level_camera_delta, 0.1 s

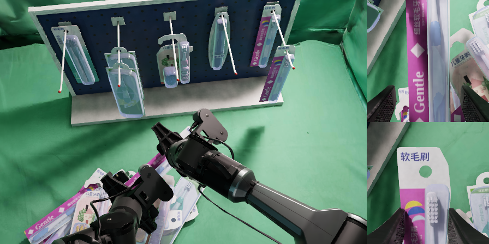R -36 752 344, -21 87 44, 64 47 -61, 40. L -120 760 262, 2 76 65, 62 50 -60, 66. Camera 908, -2 87 49, 100 2 0

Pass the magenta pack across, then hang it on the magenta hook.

R510497510505498500489 L486484478497494497509
